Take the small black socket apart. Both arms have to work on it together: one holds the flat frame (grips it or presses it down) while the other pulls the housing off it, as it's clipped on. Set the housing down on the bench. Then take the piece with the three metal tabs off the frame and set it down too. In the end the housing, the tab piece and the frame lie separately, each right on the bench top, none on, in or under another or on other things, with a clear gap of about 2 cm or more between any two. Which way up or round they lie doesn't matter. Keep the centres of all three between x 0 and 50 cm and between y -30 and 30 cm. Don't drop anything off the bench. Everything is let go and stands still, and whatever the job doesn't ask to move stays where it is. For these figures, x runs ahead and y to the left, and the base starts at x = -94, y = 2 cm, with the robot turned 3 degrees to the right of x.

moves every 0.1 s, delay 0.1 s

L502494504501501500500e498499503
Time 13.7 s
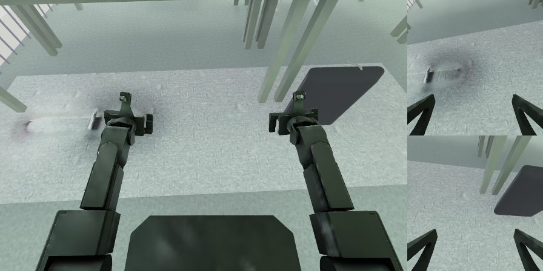C560 R572629349505554584599486503099e582605231 L438631349491554583599517500100e431605232

R501498501 L505477516505503499500e491496512
R501498501 L513454529511506498500e484492524
L521423545517510499500e475485540
L525397550521513500500e467477551
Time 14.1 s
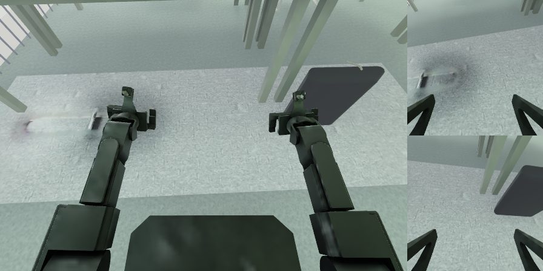C560 R572629349505554584599486503099e582605231 L443624354498550586599513495100e429603237

L534383546523516500500e462468556
L543377535524519500500e459459558
L548376521523522501500e456448558
L549380505520523502500e455438555
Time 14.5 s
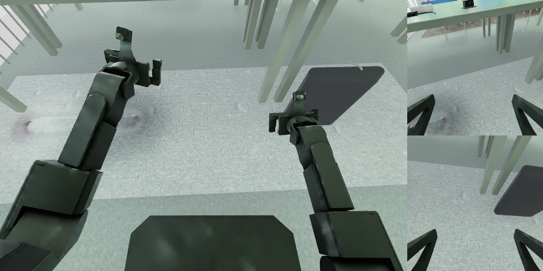C560 R572629349505554584599486503099e582605231 L458581370521524595596512476100e415590257

L546390490517523504500e454428548
L543405476513523506500e455421539
L535423466509522508500e457416527
L524441460505519509500e459414514
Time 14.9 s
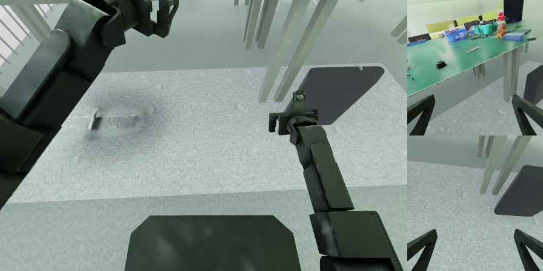C560 R572629349505554584599486503099e582605231 L477542366551508586584519449100e399563275

L511458457500515510500e461414501
L499472455496511510500e464418489
L489483456493507509500e468425478
L481492458491503507500e472433469
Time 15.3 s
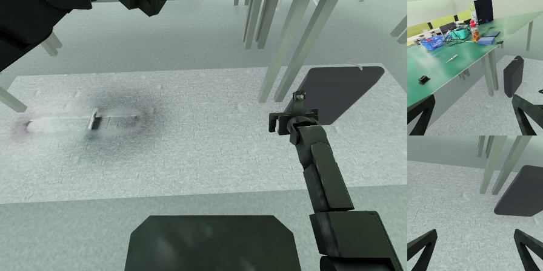C560 R572629349505554584599486503099e582605231 L482527351566517573570523432100e385532276

L475498460490500505500e475443463
L472501462489498503500e478454459
L471503465488496501500e482464458
L473504468489495500500e485473460
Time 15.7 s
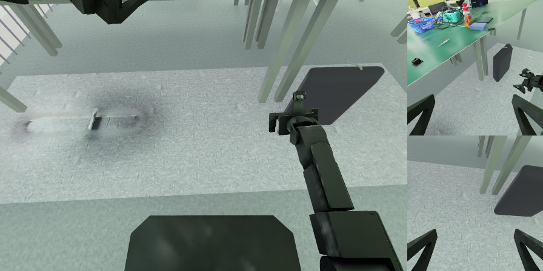C560 R572629349505554584599486503099e582605231 L473527336565533568569513428100e376511264

L477504471491495498500e488481463
L482503475492496497500e491487469
L487503481494496498500e493492476
L491500489498497499500e496496485
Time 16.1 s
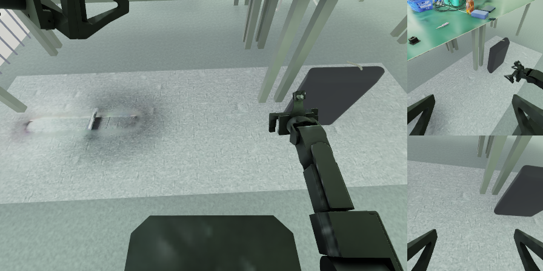C560 R572629349505554584599486503099e582605231 L466529326562541567573502432100e372503252

L496500493e498498491
L496499497
L497498498
L497498498
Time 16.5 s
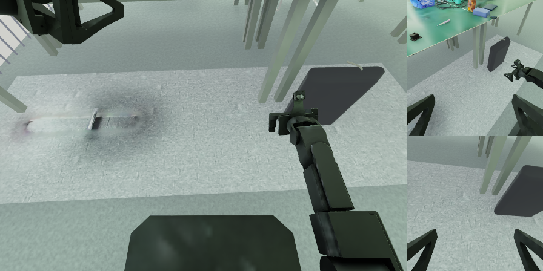C560 R572629349505554584599486503099e582605231 L465530325561541567574501432100e371502250

L497498498
L497498498
L497498499
hold
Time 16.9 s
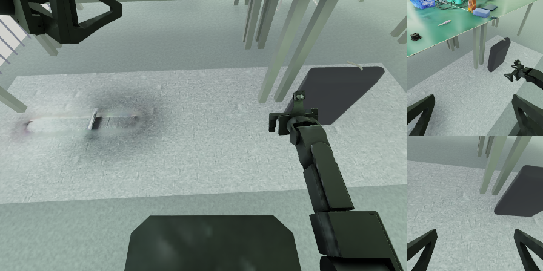C560 R572629349505554584599486503099e582605231 L464530324561541568574500433100e371502249

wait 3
R499495503501499500500e502499503
R494482512504497501500e506497510
R487461526509495501500e512494522
R478434539515491501500e521488536
